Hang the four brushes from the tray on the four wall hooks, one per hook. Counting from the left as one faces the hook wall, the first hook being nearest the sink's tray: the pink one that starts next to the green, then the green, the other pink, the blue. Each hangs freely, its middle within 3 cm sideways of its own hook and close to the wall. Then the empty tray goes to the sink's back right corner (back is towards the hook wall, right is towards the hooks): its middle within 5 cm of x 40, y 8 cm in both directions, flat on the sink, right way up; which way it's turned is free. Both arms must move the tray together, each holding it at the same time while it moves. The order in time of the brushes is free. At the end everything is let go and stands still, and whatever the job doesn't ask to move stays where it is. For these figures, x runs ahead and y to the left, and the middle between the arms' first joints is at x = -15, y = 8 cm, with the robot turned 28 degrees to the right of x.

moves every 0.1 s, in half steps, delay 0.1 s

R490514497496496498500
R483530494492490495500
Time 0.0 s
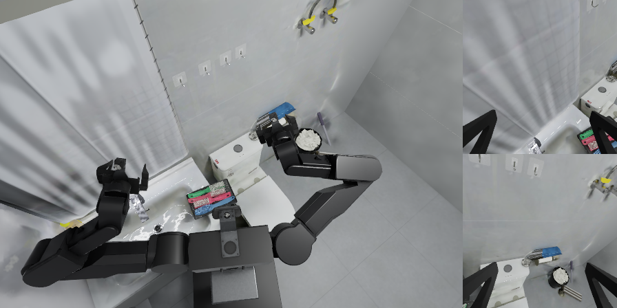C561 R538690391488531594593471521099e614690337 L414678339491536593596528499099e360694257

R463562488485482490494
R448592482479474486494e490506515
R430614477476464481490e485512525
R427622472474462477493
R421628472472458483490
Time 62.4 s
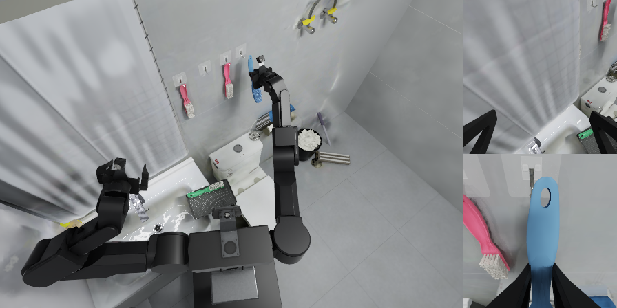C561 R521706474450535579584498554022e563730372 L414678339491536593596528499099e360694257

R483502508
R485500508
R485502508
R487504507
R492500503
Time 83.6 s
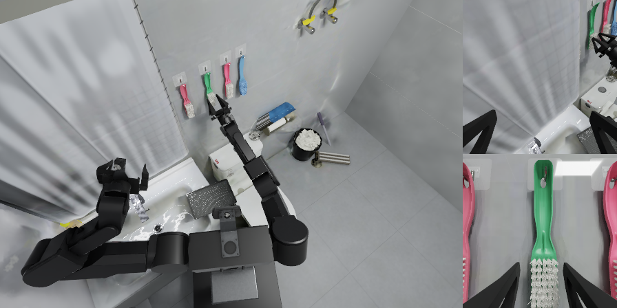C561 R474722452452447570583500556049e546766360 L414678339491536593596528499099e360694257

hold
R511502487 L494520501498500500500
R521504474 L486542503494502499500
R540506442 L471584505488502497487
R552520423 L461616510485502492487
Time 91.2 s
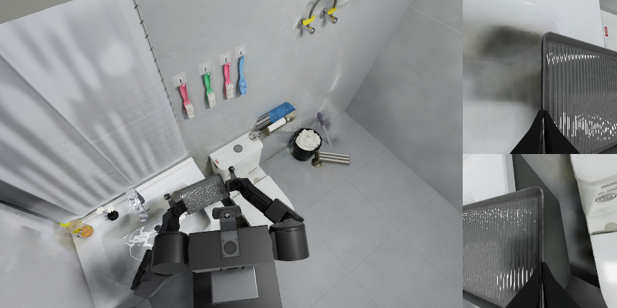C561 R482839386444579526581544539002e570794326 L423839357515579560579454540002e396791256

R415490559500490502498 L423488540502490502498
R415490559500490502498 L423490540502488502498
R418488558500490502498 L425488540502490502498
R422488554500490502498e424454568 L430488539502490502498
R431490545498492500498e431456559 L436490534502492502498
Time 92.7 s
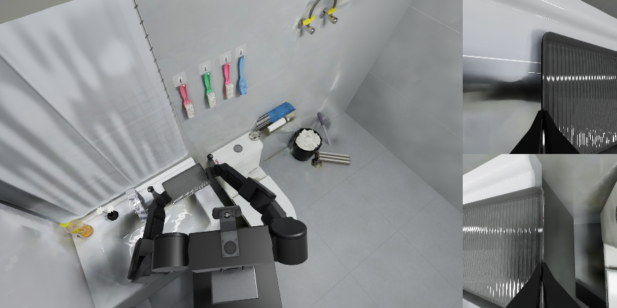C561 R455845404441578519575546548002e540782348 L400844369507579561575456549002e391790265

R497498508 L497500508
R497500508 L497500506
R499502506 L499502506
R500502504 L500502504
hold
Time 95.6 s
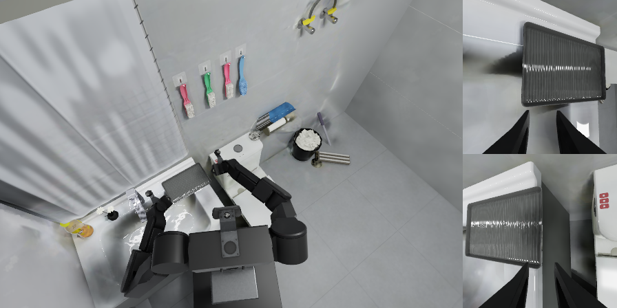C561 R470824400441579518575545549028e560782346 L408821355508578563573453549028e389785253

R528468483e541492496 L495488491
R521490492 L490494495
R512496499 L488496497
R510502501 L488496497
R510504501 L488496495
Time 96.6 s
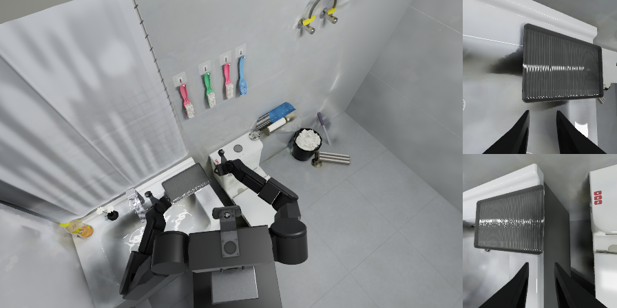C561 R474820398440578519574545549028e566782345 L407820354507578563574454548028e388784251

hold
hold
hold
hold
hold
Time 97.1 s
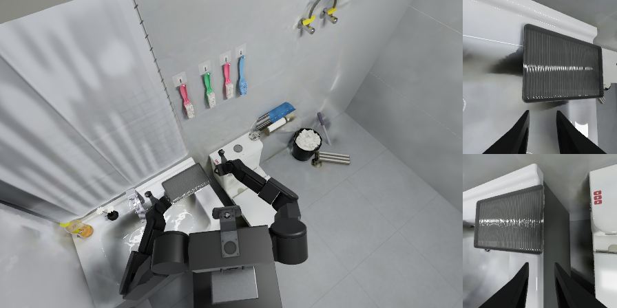C561 R474820398440578519574545549028e566782345 L407820354507578563574454548028e388784251

hold
hold
hold
hold
hold
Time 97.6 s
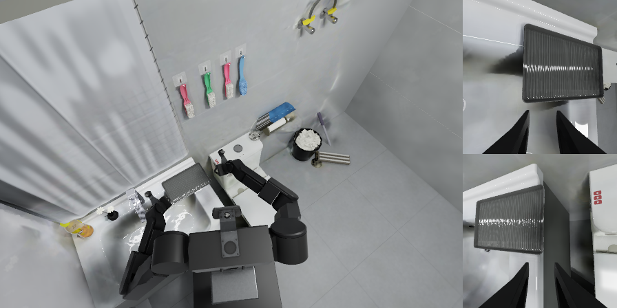C561 R474820398440578519574545549028e566782345 L407820354507578563574454548028e388784251

done
